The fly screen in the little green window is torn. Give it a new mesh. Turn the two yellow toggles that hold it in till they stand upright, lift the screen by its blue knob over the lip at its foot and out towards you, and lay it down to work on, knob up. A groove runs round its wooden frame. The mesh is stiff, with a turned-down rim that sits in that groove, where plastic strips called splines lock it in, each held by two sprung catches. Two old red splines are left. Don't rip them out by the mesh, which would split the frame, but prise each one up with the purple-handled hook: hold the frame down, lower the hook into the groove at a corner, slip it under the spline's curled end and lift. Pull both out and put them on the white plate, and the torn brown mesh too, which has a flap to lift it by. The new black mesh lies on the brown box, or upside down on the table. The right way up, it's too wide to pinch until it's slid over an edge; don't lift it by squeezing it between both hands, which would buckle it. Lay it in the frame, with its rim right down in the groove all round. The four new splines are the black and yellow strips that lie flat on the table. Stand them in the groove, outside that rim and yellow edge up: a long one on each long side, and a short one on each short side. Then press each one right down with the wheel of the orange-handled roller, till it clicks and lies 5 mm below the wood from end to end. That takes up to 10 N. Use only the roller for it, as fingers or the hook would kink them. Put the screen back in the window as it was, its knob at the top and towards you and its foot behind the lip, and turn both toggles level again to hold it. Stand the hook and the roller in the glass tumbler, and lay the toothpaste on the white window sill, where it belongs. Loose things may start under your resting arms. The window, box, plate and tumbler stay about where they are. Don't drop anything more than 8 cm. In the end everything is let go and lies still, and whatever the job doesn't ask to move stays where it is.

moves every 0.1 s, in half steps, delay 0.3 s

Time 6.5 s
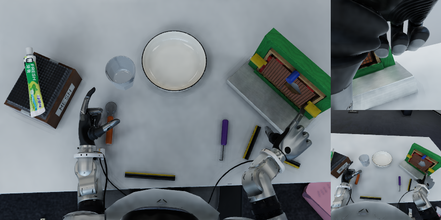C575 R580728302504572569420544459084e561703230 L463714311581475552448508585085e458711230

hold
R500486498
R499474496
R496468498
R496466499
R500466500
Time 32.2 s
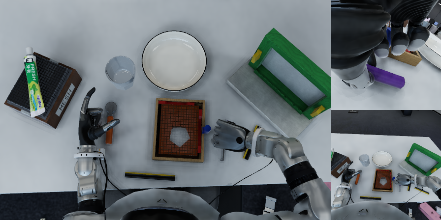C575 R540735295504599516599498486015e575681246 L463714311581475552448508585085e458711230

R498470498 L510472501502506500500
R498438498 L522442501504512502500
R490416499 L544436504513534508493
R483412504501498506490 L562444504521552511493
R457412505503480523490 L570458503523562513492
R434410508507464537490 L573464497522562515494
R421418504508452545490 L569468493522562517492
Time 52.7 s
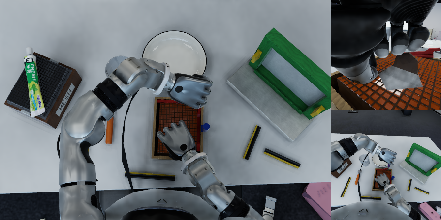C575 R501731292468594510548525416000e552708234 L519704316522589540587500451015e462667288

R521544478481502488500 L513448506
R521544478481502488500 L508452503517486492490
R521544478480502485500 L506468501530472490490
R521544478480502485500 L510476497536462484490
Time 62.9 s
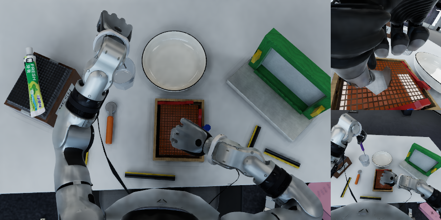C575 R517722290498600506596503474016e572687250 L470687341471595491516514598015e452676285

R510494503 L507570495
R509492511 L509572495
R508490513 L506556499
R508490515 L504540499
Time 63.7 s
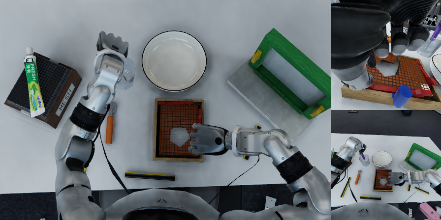C575 R524721287498600499600502493019e574680252 L470709340474596490514514598015e451687280

hold
hold
hold
hold
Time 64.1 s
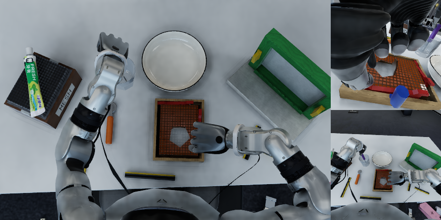C575 R524721288498600499600502493019e574680252 L470709340473596490514514598015e451687280

hold
hold
R495524505509500507500 L500500500500500500514
R491548511518498514500 L500500500500500500505
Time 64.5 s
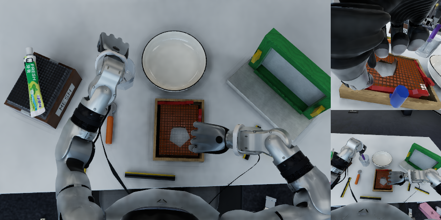C575 R524721288498600499600502493019e574681251 L470709340472596490514514598015e451687280

R496552512517498508500 L500500500500500500519
R503536510512498502500 L500500500500500500518
R503522504504498499493 L502484500500500500509
R502520496500500498493 L506468501
R501514494 L504470501
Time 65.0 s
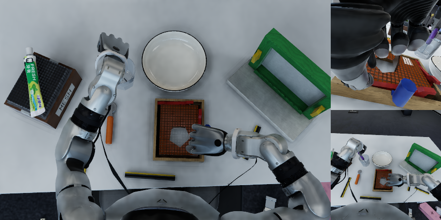C575 R523727290491599507599510494019e573685250 L470709340472596490514514598030e451687280

R501510496500500500494 L504470501
R499508496500498500495 L502470500
R499508494 L502466500
R499508494 L500478500
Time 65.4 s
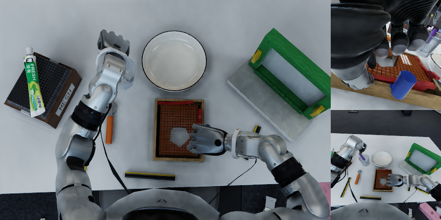C575 R523729290491599508599509494012e573686249 L471705340472595490514514598031e451685281

R499506494 L500482500
R499504496 L500480502
L500476502
L500478502
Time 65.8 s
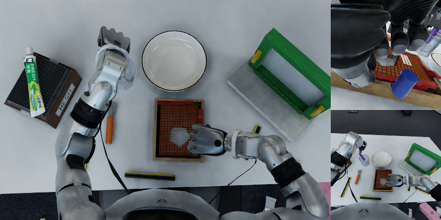C575 R523730289491599507599509494010e573686249 L471702340472595490514514598031e452684282

L498480500
L498484500
R500502498498500500491 L498488500
R500502498498500500491 L498492502
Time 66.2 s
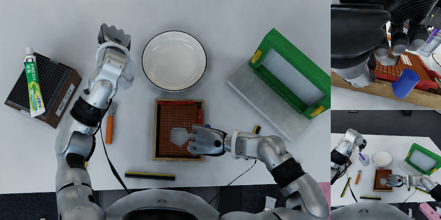C575 R523730289491599508599509494010e573686249 L472698340472595491514514598031e452682283

L498492502
L498494502
L498494502
L498496500
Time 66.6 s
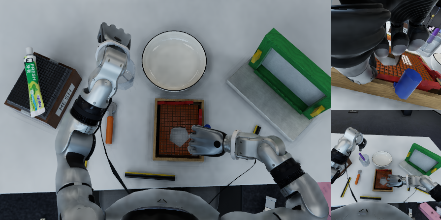C575 R523730289491599507599509494000e573686249 L472698340472595490514514598031e452682283

hold
hold
hold
hold
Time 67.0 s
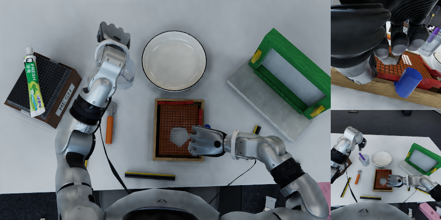C575 R523731289491599507599509494000e573686249 L472697340472595490514514598031e452681283

hold
hold
hold
hold
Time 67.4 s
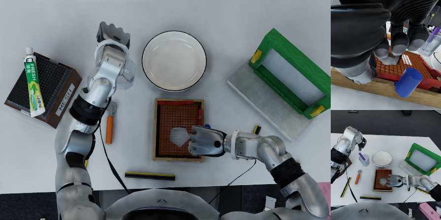C575 R523731289491599507599509494000e573686249 L472697340472596490514514598031e452681283

R500482502502500500514
R500466502500500500510
R498448504500498500515
R497442506500498502512
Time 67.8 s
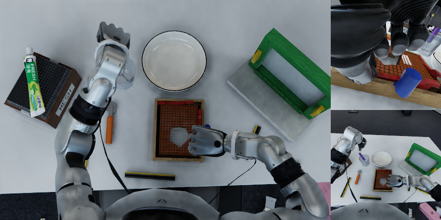C575 R523730289491599507599509494002e573685250 L472697340472596490514514598031e452681283

R498458530502500502507
R499478552504500502500
R505494573504502501500
R511504574502502496500
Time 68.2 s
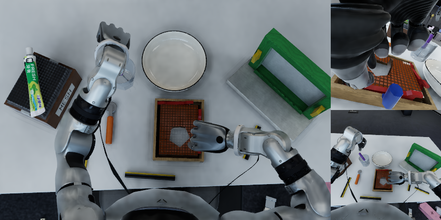C575 R523721292491599508599509495017e573682253 L472697340472596490514514598031e452681283

R512510548
R513516540501502496500
R509518541
R507514539
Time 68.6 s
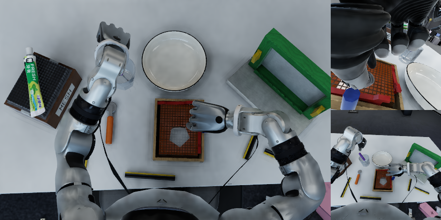C575 R523719304490599511599510494017e569682260 L472697340472596490514514598031e452681283

R510526519
R507532507
R503530504
R503528504
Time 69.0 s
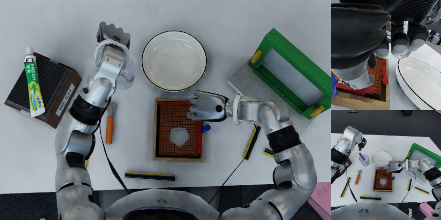C575 R524722310491599511599510494017e567682265 L472697340472596490514514598031e452681283

R504518502
R502516502
R502516502
R502520502
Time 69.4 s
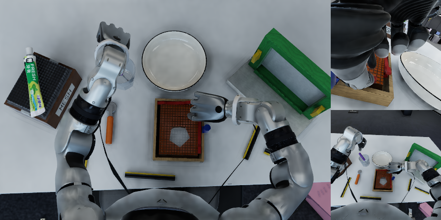C575 R524726310491599511599510494017e565684265 L472697340472596490514514598031e452681283

R502514502
R502512502502500498496
R502512500
R502510500502500498493
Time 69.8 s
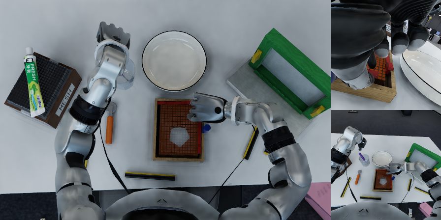C575 R524729310491599511599510494017e565685265 L472697340472596490514514598031e452681283

R502508502502500498494
R500506502
R500504500
hold
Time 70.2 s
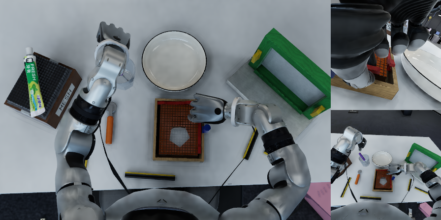C575 R524730310491599512599510494010e565685265 L472697340472596490514514598031e452681283

hold
hold
R500502500500498498491
R500502500500500500491
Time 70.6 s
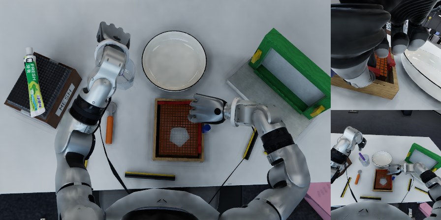C575 R524730310491599512599510494010e565685265 L472697340472596490514514598031e452681283

hold
hold
hold
hold
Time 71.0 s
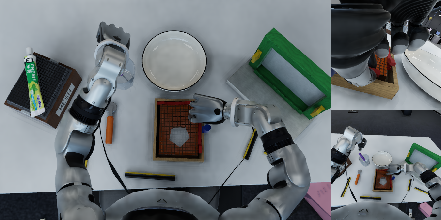C575 R524730310491599512599510494007e565685264 L472697340472596490514514598031e452681283

R500490498514500498496
R501480494527500497496
R499470492537498497496
R495464493540498499496
R493458495538498501496
R492452497534498500496
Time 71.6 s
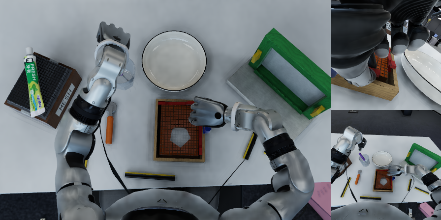C575 R525729308493597523600508495007e568686260 L472697340472596490514514598031e452681283

R494442501522500501496
R496438503512500502496
R494456501
R494476499
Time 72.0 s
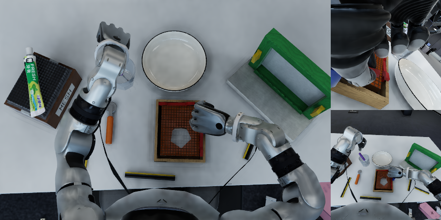C575 R525722307494591541600507497007e571685254 L472697340472596490514514598031e452681283

R496490498
R498492500
R500494500
R500494500
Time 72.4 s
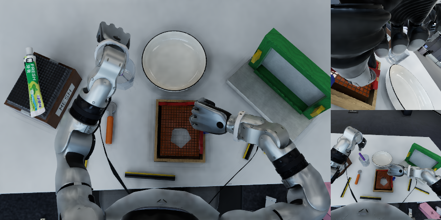C575 R524718308494591542600508497007e573683254 L472697340472596490514514598031e452681283

R500496500
hold
hold
hold
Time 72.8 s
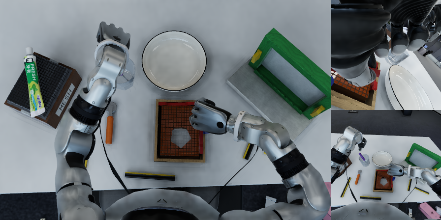C575 R524717308493590542600509497007e573683254 L472697340472596490514514598031e451682283

R498474518501510504496 L466492512519502508505
R497450538505522509496 L432484524538506517505
R495452568506542519496 L414476527553510525505
R493468590507556527496 L420472528557514525500
R497482602502568529496 L425468521553520529506
R505486603499572526496 L423468516548526532505
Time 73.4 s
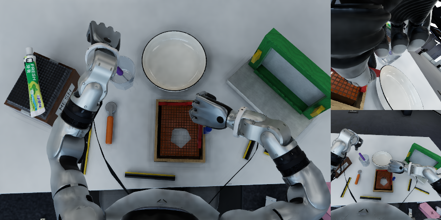C575 R523711313494589545598513486007e571684256 L461696343465593507515499599035e445683279

R506496596489572525496 L427470507544532534506
R507502588481570524496 L430476499540534535505
R503514575473568521496 L437478490534540535506
R502520567467566518497 L440480484528542536505
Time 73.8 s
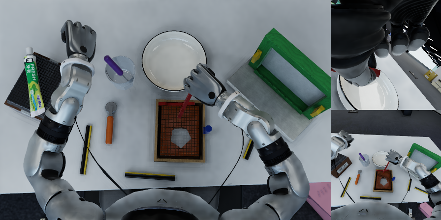C575 R521708330497589546581529450007e563690263 L446693345452579538531475592040e433684270

R495528556462564515497 L443486477518546535505
R492532545456562513497 L445492471514548534500
R494544531461552509497 L447502461506550531506
R497552520467540504497 L447508455500552528505
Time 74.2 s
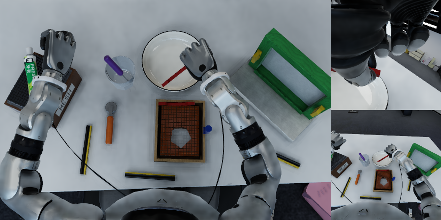C575 R519710343500595530551526418007e550691271 L435691342450559563559470575045e424681260

R503560508482524500497 L448510447491552525506
R501560504492510497497 L447514441485550520505
R501558504 L448524431478550517506
R498562502501498494497 L449530425472550517505
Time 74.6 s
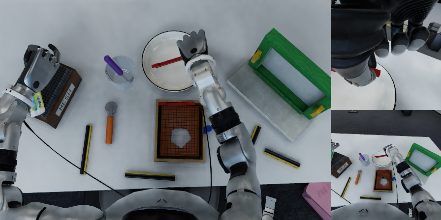C575 R518719347499600509527509404007e539689277 L426691334464550579584482550050e419674253

R496540499503498494497 L460522449480530512500
R496516499503496492497 L472516470487510506500
R496498503505496493497 L486510486494498501500
R496498501503496492497 L489504493
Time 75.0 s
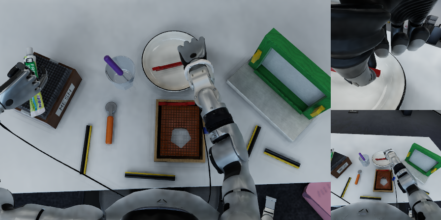C575 R518729347497600507524508403007e536689278 L420694324483556581597495524054e419669252

R496500501503496492497 L489502495
R494498501503494492497 L488498496
R496498501503496494497 L490500497
R496496501 L496500499
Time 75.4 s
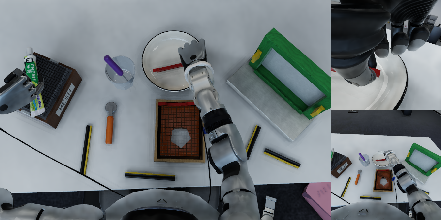C575 R518729347498600508524508403007e535690277 L419695322483558580597496523054e419668253

R498496502
R498496502
R498498502
hold
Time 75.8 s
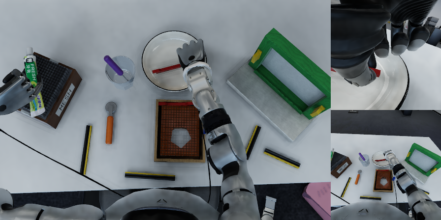C575 R518729347500600509526509404007e535690277 L418695322483558580597496524054e418668252

hold
hold
hold
R500498498498500500514
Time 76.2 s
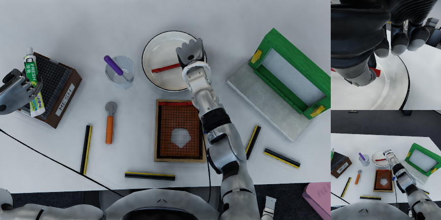C575 R518729347500600509526509404007e535689278 L418695322482558579597496524054e418668252

R500496498498500500508
R500494500500500500512
R500494500500500500511
R497470496500500500506
R493444493
R493442463500506514500
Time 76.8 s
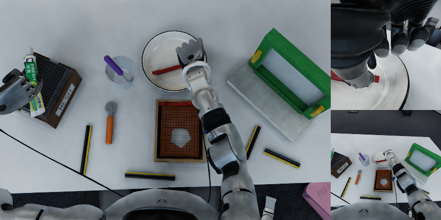C575 R517728347501600509527509404018e536690277 L418695322482558579597496524054e418668252

R493460431497512526500
R498476403497522542500
R500480391498528550500
R511490386499534554500
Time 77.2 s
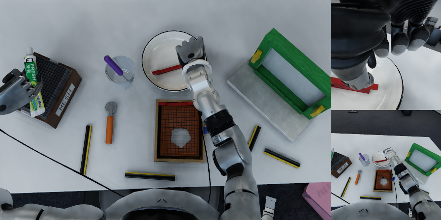C575 R518722341496600507523508403018e539694273 L418695322482558579597496524054e418668252

R514494387499536554500
R513492431501524536500
R508488473504512517500
R502492496
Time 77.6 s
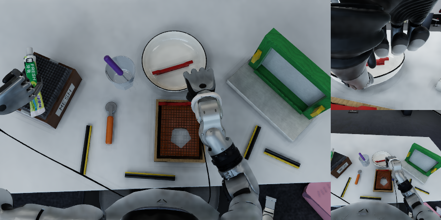C575 R518723320467594506502507400018e544705259 L418695322482558579597496524054e418668252

R502502496
R502504496
R503506494
R502504496
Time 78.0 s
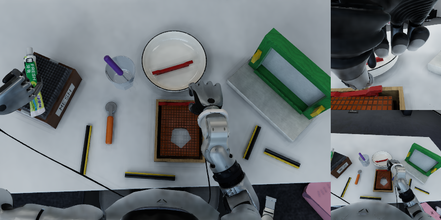C575 R519720317461592510496510401018e545708252 L418695322482558579597496524054e418668252

hold
hold
hold
hold
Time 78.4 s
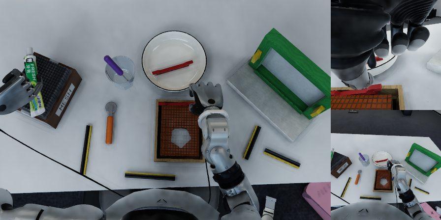C575 R519721317461592510496509400018e545708252 L418695322482558579597496524054e418668252

R496516499
R494528501
R494534501
R494530501
R492524499
R492522499
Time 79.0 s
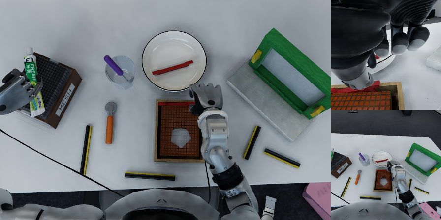C575 R519724317461592511494509401018e544709251 L418695322482558579597496524054e418668252

R494520497
R494520497
R494518497498496500495
R494514499498496500495
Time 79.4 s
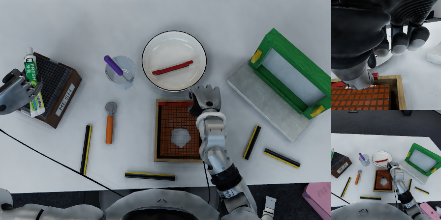C575 R519728317462592511494510401018e543709250 L418695322482558579597496524054e418668252

R494512499498496502493
R494508497500498502493
R496506498
R496504498
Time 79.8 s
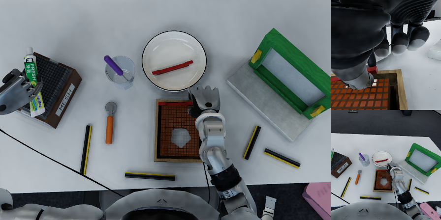C575 R519730317462592510495509401014e543709249 L418695322482558579597496524054e418668252

R496504498
R496504498
R496504498
R496504498498498500493
